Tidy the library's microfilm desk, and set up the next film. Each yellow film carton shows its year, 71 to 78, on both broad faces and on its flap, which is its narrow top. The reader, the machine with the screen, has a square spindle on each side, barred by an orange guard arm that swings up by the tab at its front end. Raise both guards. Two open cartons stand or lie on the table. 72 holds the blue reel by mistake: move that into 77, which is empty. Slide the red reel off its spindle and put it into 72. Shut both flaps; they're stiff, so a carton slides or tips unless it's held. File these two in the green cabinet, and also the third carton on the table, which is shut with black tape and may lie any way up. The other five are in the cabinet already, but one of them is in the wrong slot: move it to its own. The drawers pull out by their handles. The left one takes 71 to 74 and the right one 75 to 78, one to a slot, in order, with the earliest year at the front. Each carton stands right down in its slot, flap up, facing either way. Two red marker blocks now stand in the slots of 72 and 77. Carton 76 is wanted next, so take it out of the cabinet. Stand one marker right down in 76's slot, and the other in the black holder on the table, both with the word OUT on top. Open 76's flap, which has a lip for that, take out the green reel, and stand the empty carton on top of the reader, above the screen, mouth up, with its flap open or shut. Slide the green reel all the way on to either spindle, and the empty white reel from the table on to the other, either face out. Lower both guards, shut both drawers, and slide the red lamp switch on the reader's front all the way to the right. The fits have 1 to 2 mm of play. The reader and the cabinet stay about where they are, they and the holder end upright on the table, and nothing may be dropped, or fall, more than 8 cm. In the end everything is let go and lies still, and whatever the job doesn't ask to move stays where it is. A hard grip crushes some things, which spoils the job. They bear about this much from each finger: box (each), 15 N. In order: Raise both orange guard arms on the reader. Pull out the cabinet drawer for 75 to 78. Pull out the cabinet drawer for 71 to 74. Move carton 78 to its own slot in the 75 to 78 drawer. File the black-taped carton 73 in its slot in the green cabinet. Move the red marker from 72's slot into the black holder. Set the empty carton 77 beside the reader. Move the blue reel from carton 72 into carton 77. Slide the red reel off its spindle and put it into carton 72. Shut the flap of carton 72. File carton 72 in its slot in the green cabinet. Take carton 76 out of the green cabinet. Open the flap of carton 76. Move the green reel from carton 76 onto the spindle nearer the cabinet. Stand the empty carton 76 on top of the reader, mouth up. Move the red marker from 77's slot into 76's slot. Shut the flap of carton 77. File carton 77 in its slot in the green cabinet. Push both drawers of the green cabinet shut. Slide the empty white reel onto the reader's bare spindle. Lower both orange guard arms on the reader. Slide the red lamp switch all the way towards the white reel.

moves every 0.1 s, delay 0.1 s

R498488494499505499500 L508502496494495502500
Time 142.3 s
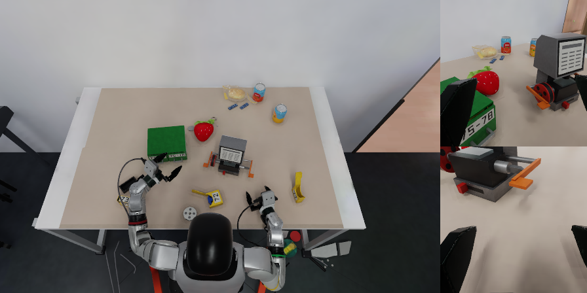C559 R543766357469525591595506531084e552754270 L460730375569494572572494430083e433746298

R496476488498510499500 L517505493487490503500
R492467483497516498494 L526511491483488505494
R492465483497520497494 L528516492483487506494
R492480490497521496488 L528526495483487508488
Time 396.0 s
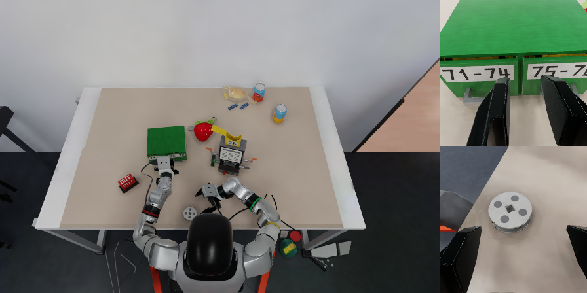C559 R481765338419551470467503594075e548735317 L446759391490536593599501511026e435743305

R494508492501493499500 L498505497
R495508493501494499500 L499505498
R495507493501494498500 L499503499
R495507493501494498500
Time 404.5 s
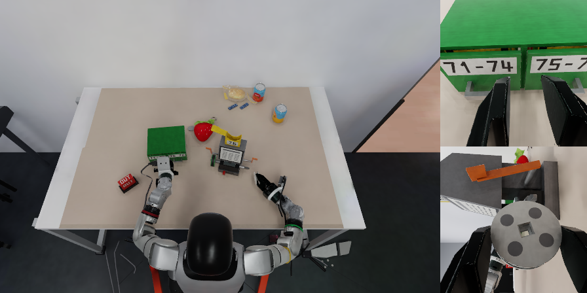C559 R542758369438509578508600495055e563743294 L446760390489538592599501511026e435743305

R511502508488521502500
R508506506487520502500
R505508507488519501500
R502509509490517500500
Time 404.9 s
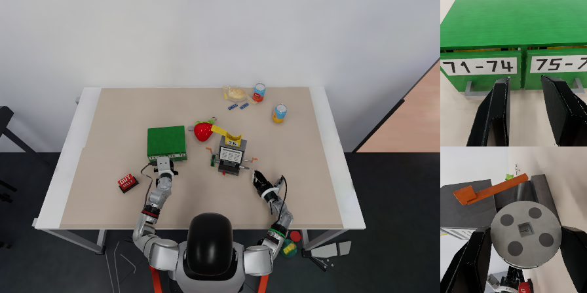C559 R542760372456517588497598480055e548754293 L446760390489538592599501511026e435743305

R500508507492512500500e472505503
R500508507495506499500e481501508
R501505507498502497500
R500506507499500497500
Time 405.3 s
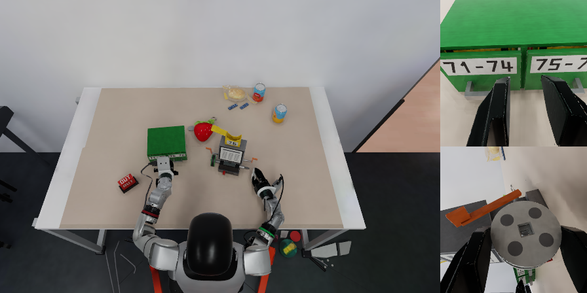C559 R542761375469523592491596473055e539756294 L446760390489538592599501511026e435743305

R495506507
R495505507
R496505507e495496510
R496504505e494497510
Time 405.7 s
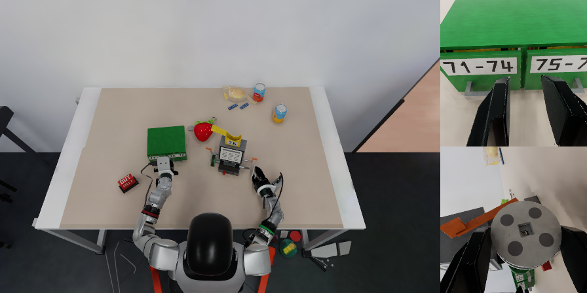C559 R542763378470523592491596473055e538755297 L446760390489538592599501511026e435743305

R496503503
R498504499499498498500
R496502500
R495500500
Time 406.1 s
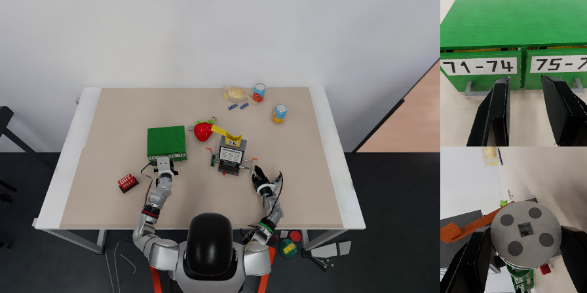C559 R542764379470524592491596472055e537754299 L446760390489538592599501511026e435743305

R496500500
R497500500
R497500500
R498500500
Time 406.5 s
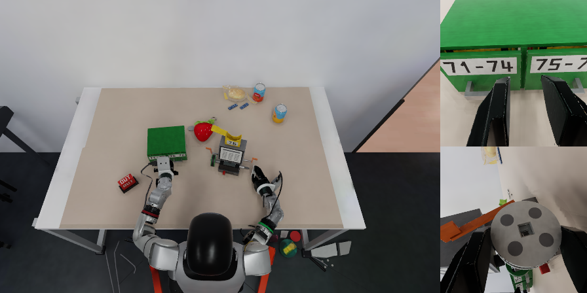C559 R542764379469524592492596472055e537754299 L446760390489538592599501511026e435743305

hold
hold
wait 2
R498500502
R496500504500499500500
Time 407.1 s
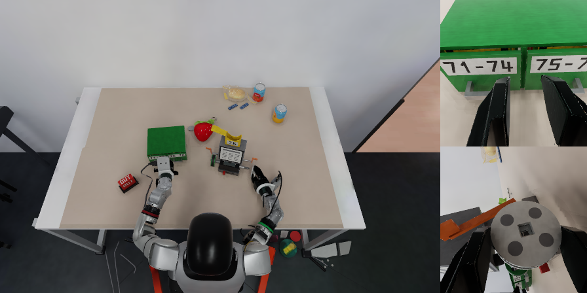C559 R541764379469524592493596472055e537754299 L446760390489538592599501511026e435743305

R495500506501498500500
R494500506
R496500504
R497500502
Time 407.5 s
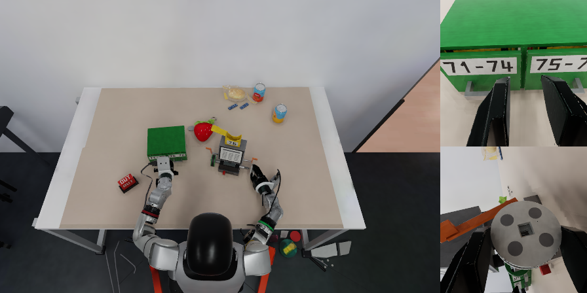C559 R540764380467524591494596473055e538754300 L446760390489538592599501511026e435743305

hold
hold
R497500501
R495499501
R493499502500499501500
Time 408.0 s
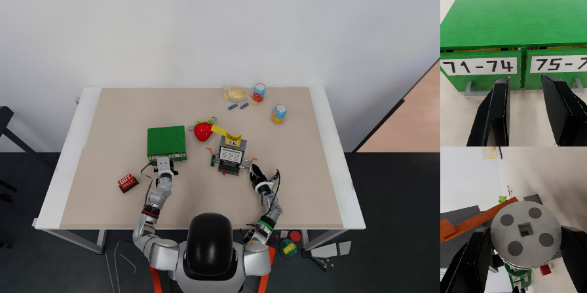C559 R539764381467524591494596473055e538754300 L446760390489538592599501511026e435743305

R493499502
R494499502
R494500501
R492499501
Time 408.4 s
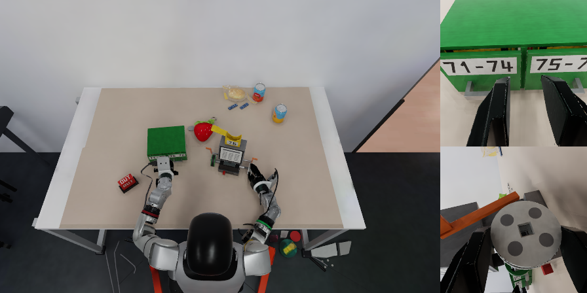C559 R538764381466523591493596473055e536754300 L446760390489538592599501511026e435743305

R490499501
R491499501
R491499501
R490499501
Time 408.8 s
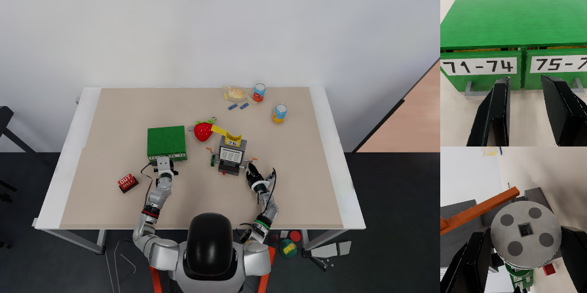C559 R536764382467523591493596473055e535754301 L446760390489538592599501511026e435743305

R489499501
R490499501
R493499500
R495499500
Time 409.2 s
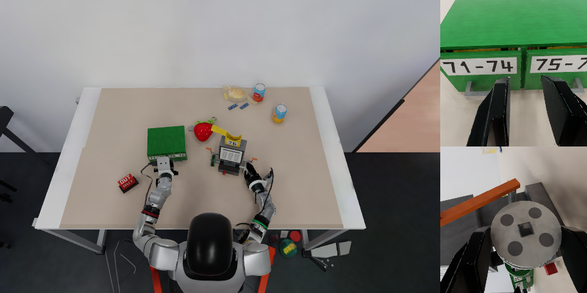C559 R533764383467523591493596473055e533754301 L446760390489538592599501511026e435743305

R496499499
R496499499
R496499499
R496499499
R496499499
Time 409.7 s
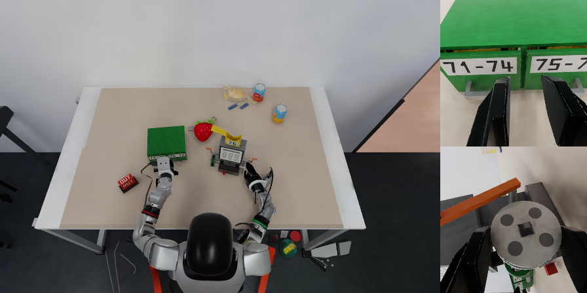C559 R533764383467524591493596473055e533754301 L446760390489538592599501511026e435743305

R496499499
R496500500
R497500500
R497500500
R497500500500499501514
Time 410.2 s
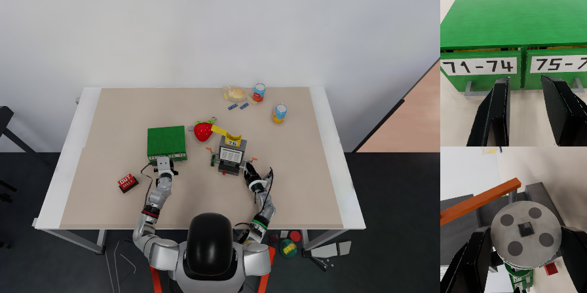C559 R533764383467524592493596473055e533754301 L446760390489538592599501511026e435743305

R497500500500499501511
R504501501500502501505
R508500502500503500500
R506500501
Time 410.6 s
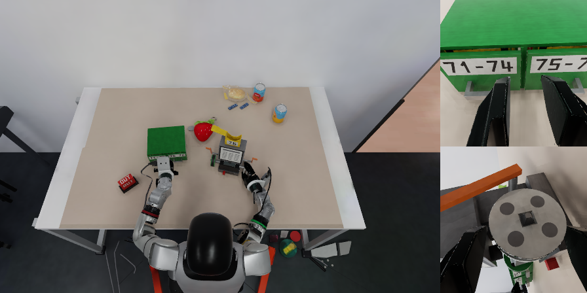C559 R531763382465523591494596474066e533754301 L446760390489538592599501511026e435743305

R504501500
R506499493 L513494500498504502500
R505499493e501503494 L513494500498504502500e501498505
R506496488 L523490500497507502500
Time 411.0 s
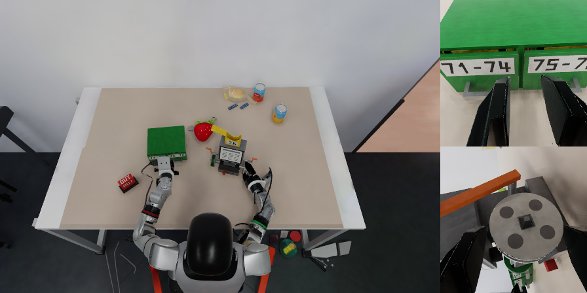C559 R532763382466523591493596473066e533754300 L447760390491539592600502509026e435743306

R503498492e503503492 L515492500498504501495e501497506
R503496490 L524487501497507501495
R500498494e503503494 L517492501498505500500e502496508
R502497492 L524487501497508501500
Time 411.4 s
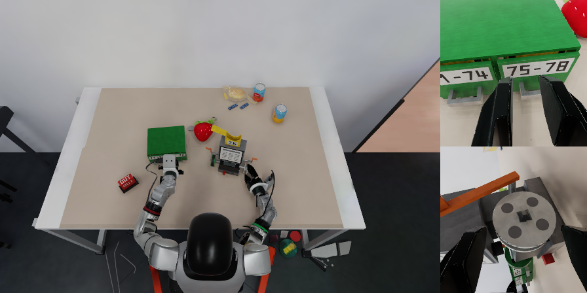C559 R534763379466523591493596473066e533755297 L454756390496541591600504503022e436742308

R500499494e504502494 L516492500498505500500e503496508
R503498492 L525487501497508501500
R501498494 L518491500497505500500
R503494494501498495500 L526486502497508500495
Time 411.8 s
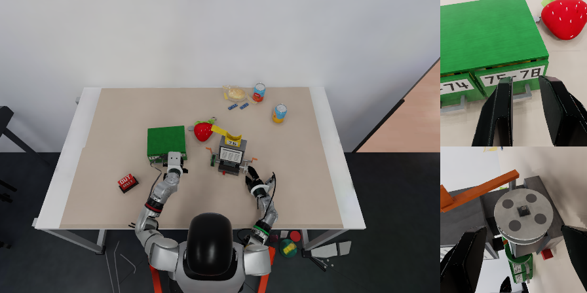C559 R535762377466523591493596473066e534756295 L460752390502543590600504495022e437740312

R504491493501497490500 L531485502496510499495
R505490492501496486500 L536479504496512499494
R503492494501496489500e499499504 L526488502496509499494
R503493495501496489500e498498506 L527491503497510499494
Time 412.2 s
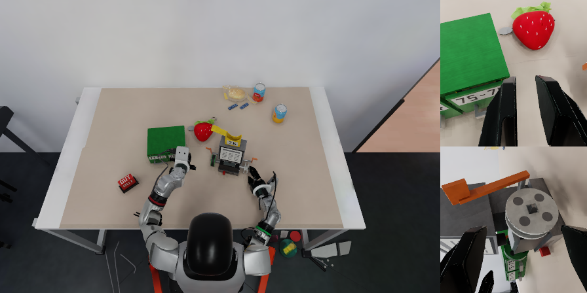C559 R536759375466526590504596474066e536756295 L471746391513546588599503484015e441736317

R505492495500497487500 L533490506497511499495
R508491494500497484500 L539486508497513499495
R505493496501498489500 L525493505497509500495
R504490497501497487500 L524498505497508501495
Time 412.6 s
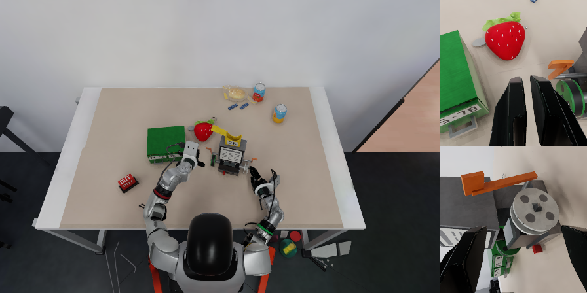C559 R538756373466531589519595474066e537755297 L482741393525548584596501471006e445731323

R503487497500496482500 L531498508498510502500
R503484497500494478495e506492515 L523497508499507502500
R502485498499494477495e505491516 L508500505500503502500
R503488500499494477494
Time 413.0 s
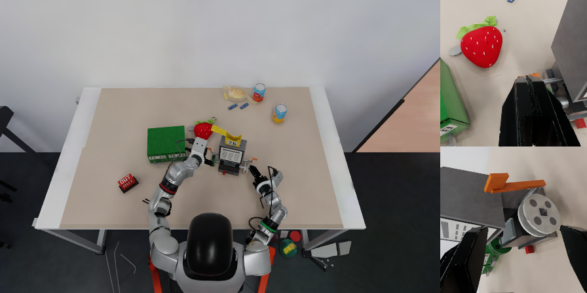C559 R538751373468539586540588475063e540753300 L490741394532551580592501462000e449727326

R505490500498496476494 L502497501
R501491502498494476494 L501497501
R500491503498494476494 L501497501
R500493505497494477494 L501497501
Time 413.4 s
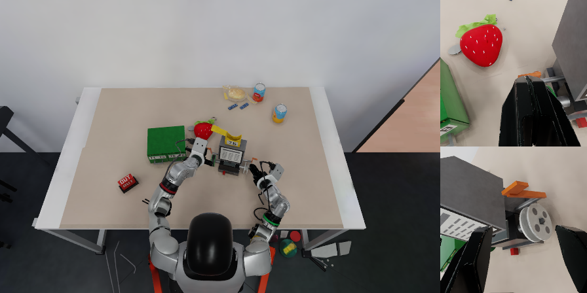C559 R540747373476549584565572476054e543749306 L490742394532551580592502461000e449727326

R500496506496494477494 L501497501
R501497507497494477494 L501498500
R502498507497494477494
R503499508497495476494
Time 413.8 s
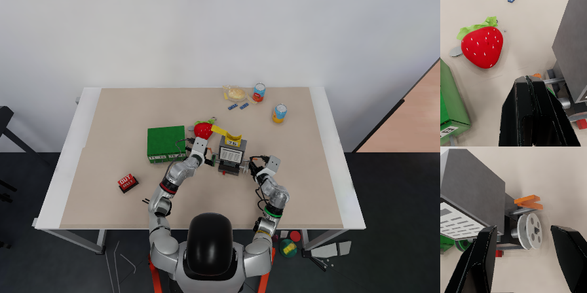C559 R540743376484558580584551481046e547744311 L490741394532551580592502461000e449727326

R504500509498495476494
R504501509498495478494e512484507
R505501509499495480494e514484505
R504501507499496485494
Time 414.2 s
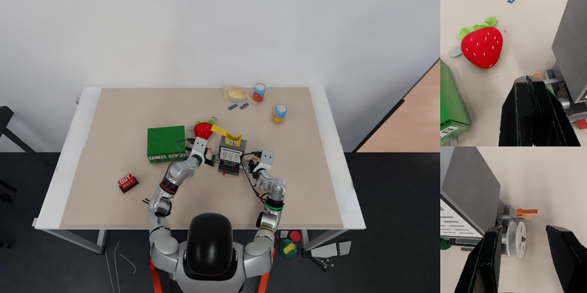C559 R541743379494563577596525487038e549738314 L491741394532551580592502461000e449727326

R502501507500496485494
R505499508501497484494
R507498508501497485494e511487502
R507499505501499491494e510490500
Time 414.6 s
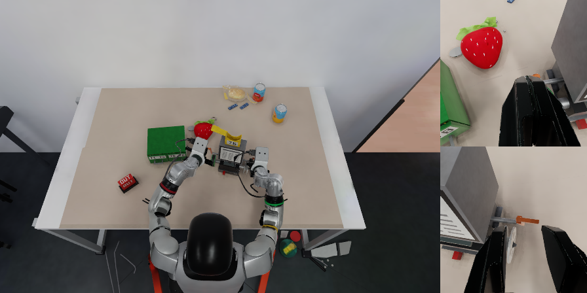C559 R541743381500564577600506494030e552734316 L491741394532551580592503461000e449727326

R504500503501501497494
R500499502501501501494
R503498502501502501494
R504498501501502500494
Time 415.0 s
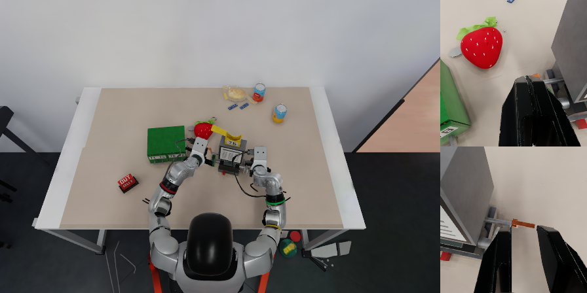C559 R541743382503564577600500496021e554732316 L491741394532551580592503461000e449727326

R504497501501502500494
R503497501501501501494
R503498501501501501494
R502499501500501500495
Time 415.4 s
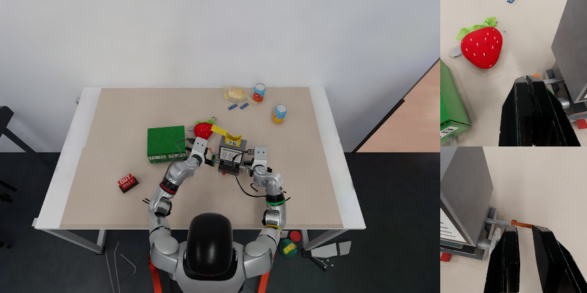C559 R542743382503564577600501495013e554732316 L491741394532551580592502461000e449727326

R502499500500501500495
R501500500500500500495
R499500500500500500495
hold
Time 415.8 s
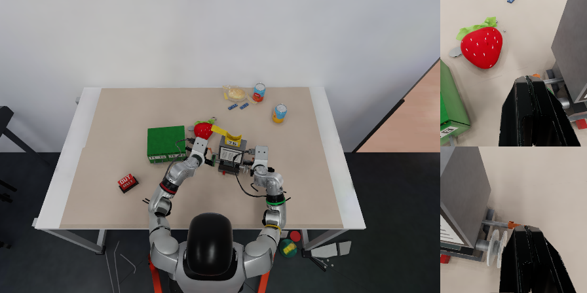C559 R542742382504563577600501494000e554732316 L491741394532551580592502461000e449727326

hold
hold
R500502510499500500504 L503502508
R501504519 L506503516500501499500
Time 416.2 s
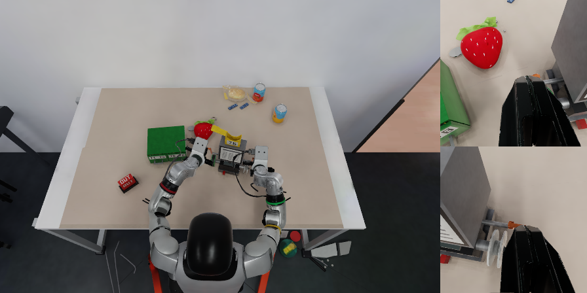C559 R542743382504563577600501494000e554732316 L491741394533551580592502461000e450727326

R502509519499502500500 L506506522500501500500
R504514514 L504509523500501501500
R500513498 L500512508
R497511485 L495514494
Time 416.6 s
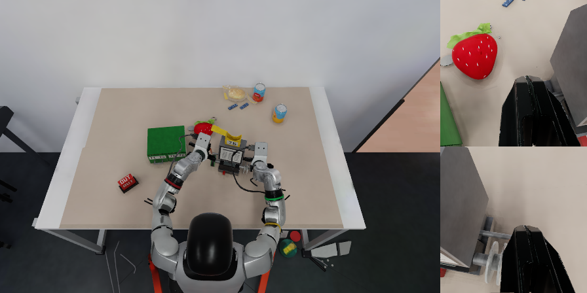C559 R543745387505564577600502493000e553731317 L494743400535551579591500459000e453725328

R495513477 L495512483
R494510477 L495513479
R494512480 L495516478
R494514481 L496515479
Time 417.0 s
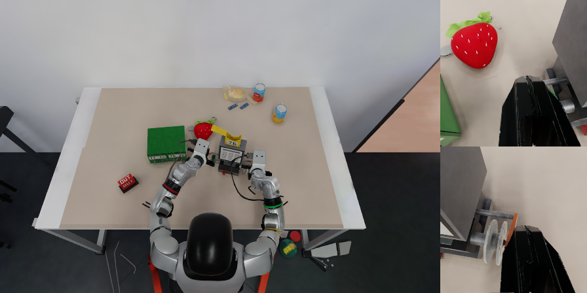C559 R541751380506565576600500492000e554737312 L492747395534550579591502459000e450730325

R495517484 L496514482
R495518486 L496516484
R497511492 L498510491
R497512494 L498510494
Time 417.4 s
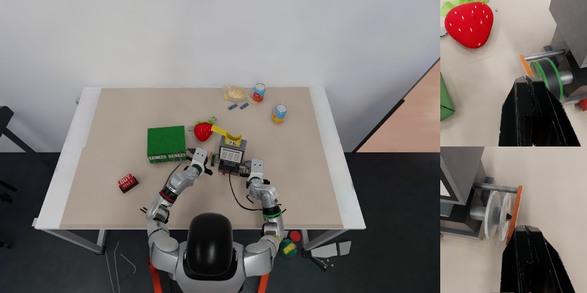C559 R540757375505565576600501492000e554743307 L491753389535551579591501459000e446735321

R498514495 L498512494
R498516495 L497515493
R498511496 L498510496
R498506498 L497509498
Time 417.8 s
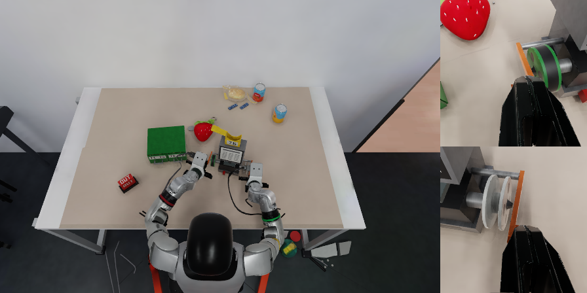C559 R539761373505564577600501492000e554745304 L491757387535550579591501459000e445738318

R498503498 L497510498
R499503499 L498512497
R499503498 L498511497
R499502498 L498511497
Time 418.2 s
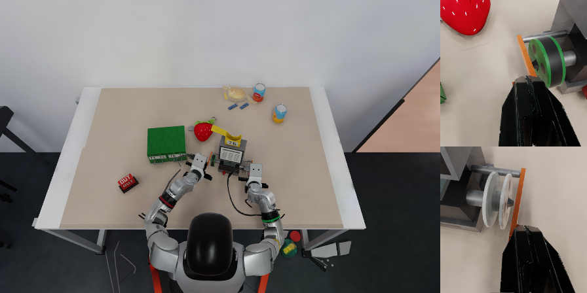C559 R539762373505564577600501493000e554746303 L490759386535550579591501459000e445739317

R499502498 L498511497
R499502499 L499508498
R499502499 L499505499
R500502499 L499504499
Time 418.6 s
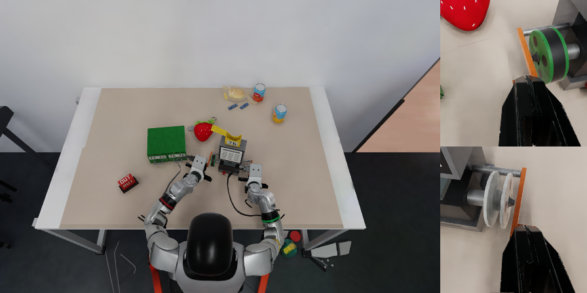C559 R539762373505564577600502493000e554746303 L490761386535550579591501459000e444740316

L499504499
L499504499
L499504499
L499504499
L499503499
L499502499
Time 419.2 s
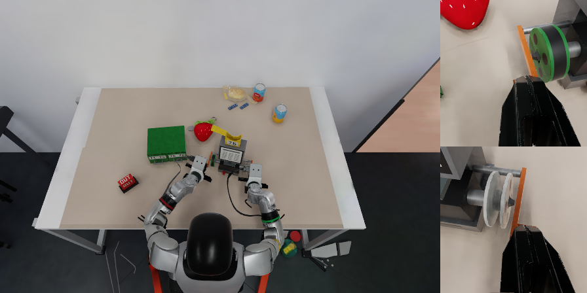C559 R539762373505564577600502492000e554746303 L490762386535550579591502459000e444740316

hold
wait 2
R500496493 L496496491
R500491487 L493491483
R503486484499500500540 L505494478500507499507
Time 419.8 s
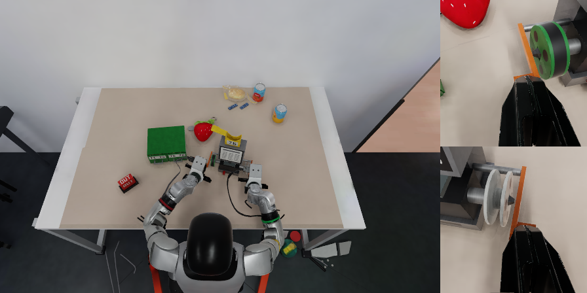C559 R539762371505564577600501493000e554746302 L489762384534551579591502459000e443740315

R506480485501500501540 L520496478502514498507
R508477489502501502528 L528502482502517498519
R509480491502501501508 L528507485502515499517
R507483494 L523509489501511500510
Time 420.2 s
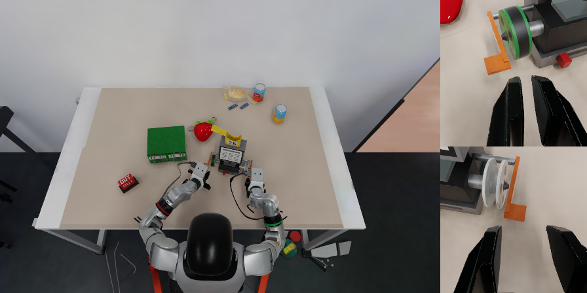C559 R540758366505566575600500493039e555746301 L494763376545551573584502446014e441741313

R506486496 L520508492501509500500
R504489498503501502500 L512505496500505499500
R503492501503501501500e508495498 L510503499500505499500
R502493502e507495499 L511502501501505499500
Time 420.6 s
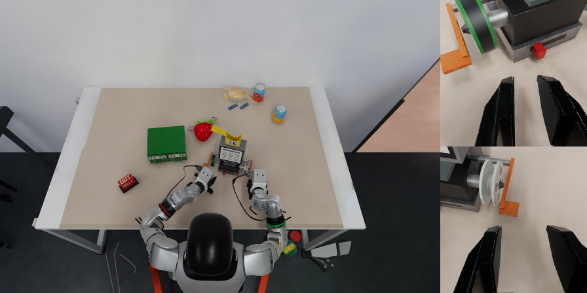C559 R542756363505566575600500493040e557746300 L499766373552552568579501438019e442742313

R500494503 L511502501501505500500
R498495502 L510500502501504499500
R500494502 L509500503501504499500
R500495502 L510500503501504499500
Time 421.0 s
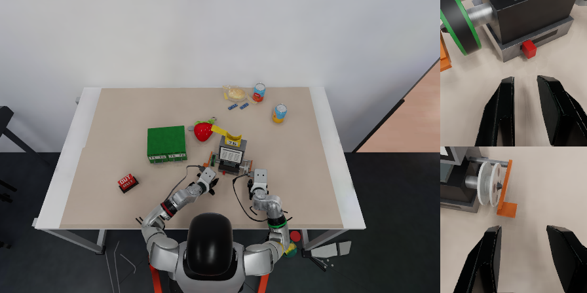C559 R542755363505565576600500493040e558745300 L502769372556552564575501434019e443742313

R501496502 L510499503501504499500
R501497502 L508498502501503499500
R501497502 L505497502
R501498501 L503495502
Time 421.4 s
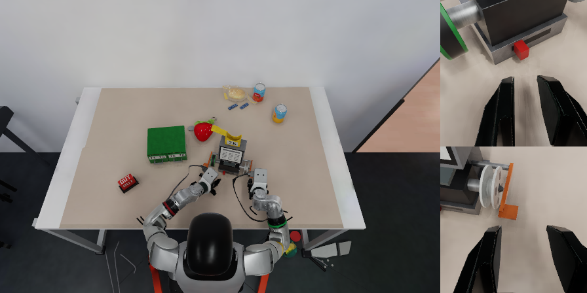C559 R542754364505564576600501493040e558745300 L504770372558553562573500431019e444742314

L503494503
L503494503
L503494503
L502496502
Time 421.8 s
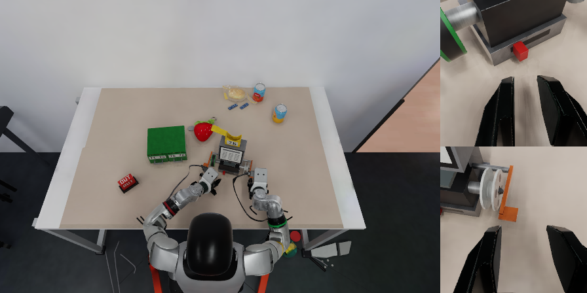C559 R542754364505564577600501493040e558745300 L505770372559553562572501431019e444742315

L501497501
L500498501
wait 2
L505502506
L509506511
